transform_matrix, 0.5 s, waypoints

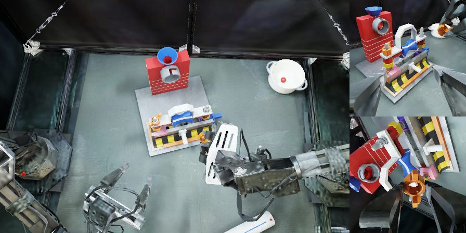R 42 -44 204, 60 25 -76, -80 19 -56, 24. L -59 123 211, 88 -46 -10, -46 -89 6, 59. Camera -180 24 943, 36 2 -93, 5 -100 0
right matrix: -0.004 -0.803 0.596 0.042 -0.948 0.192 0.252 -0.044 -0.317 -0.565 -0.762 0.204; gripper: 0.024
left matrix: 0.118 -0.459 0.881 -0.059 0.002 -0.887 -0.462 0.123 0.993 0.056 -0.103 0.211; gripper: 0.059

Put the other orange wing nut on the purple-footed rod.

right matrix: -0.406 -0.900 0.159 0.122 -0.908 0.417 0.040 -0.050 -0.102 -0.128 -0.986 0.212; gripper: 0.000
left matrix: 0.084 -0.454 0.887 -0.057 0.000 -0.890 -0.456 0.126 0.996 0.038 -0.075 0.210; gripper: 0.060
